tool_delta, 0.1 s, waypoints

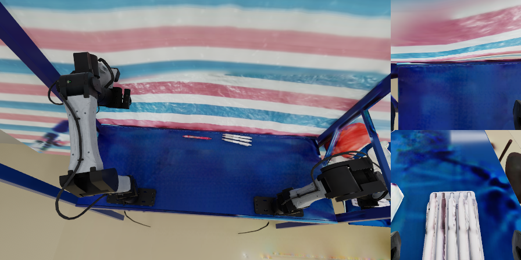R 752 867 166, 86 49 -12, -14 1 -99, 96. L -279 621 458, 5 88 47, 100 -1 -7, 98. Camera 924, 2 88 48, 100 -2 0

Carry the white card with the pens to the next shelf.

R491501495498499498501 L500500500
